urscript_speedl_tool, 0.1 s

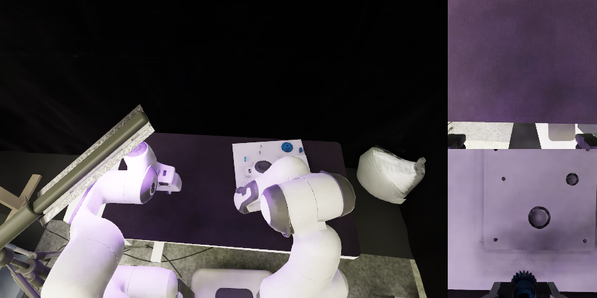R 127 1160 504, -1 100 -3, 100 1 7, 14. L -277 911 435, -1 100 0, 100 1 -7, 78. Camera 1215, -2 83 56, 100 3 0

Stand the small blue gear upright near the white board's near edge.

speedl(in_tool([-0.003, -0.002, 0.029, 0.00, 0.00, 0.00]), a=5) # right
rq_move(255) # right
speedl(in_tool([0.000, 0.000, 0.000, 0.00, 0.00, 0.00]), a=5) # left
rq_move(0) # left
